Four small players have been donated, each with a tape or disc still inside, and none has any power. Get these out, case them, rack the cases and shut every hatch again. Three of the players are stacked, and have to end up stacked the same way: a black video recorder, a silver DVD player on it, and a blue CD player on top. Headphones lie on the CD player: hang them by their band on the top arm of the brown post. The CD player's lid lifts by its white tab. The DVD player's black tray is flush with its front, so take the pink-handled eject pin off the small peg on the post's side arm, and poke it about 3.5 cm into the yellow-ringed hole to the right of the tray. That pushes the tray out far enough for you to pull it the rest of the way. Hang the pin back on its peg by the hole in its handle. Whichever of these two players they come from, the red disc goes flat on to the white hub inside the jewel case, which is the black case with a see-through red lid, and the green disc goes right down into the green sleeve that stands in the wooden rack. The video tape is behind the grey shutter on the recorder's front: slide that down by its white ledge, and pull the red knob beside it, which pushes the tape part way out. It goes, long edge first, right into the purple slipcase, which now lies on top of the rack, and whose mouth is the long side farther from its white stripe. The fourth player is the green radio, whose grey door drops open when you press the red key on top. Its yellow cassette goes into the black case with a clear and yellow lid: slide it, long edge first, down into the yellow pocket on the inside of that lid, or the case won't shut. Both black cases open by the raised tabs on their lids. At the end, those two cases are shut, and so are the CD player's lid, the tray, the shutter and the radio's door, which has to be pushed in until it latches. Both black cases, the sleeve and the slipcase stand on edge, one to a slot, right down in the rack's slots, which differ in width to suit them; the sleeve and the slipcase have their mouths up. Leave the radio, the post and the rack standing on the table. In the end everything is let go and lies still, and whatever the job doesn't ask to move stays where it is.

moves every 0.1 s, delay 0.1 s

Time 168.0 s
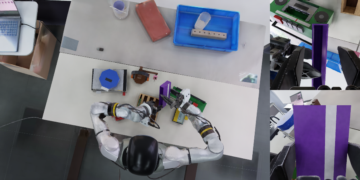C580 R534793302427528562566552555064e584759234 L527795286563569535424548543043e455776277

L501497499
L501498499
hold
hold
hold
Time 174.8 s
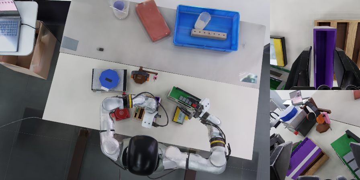C580 R555788289427530561567548556077e583750221 L521811271514596477406521528024e470765281

hold
hold
hold
hold
hold
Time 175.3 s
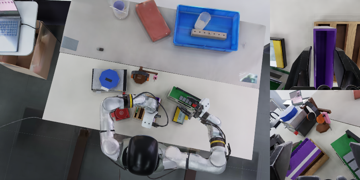C580 R555788289427530561567548557077e583750221 L520811270514596475406521528024e470763281

hold
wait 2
L500503501
L500506501
L500507501
L500509500
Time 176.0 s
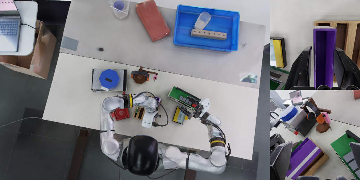C580 R555788289427530561567548557077e583750221 L521812271514596475406521528024e470763281

L500510500500500501500
L500510500e503499500
L499507500e502497500
L499504499
L498502498
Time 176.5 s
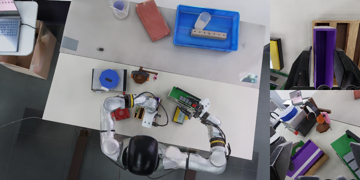C580 R555788289427530561567548557077e583750221 L520815271514596476406520527024e470763281

L497501497
L497501496
L497501496
L497501497
L498501499
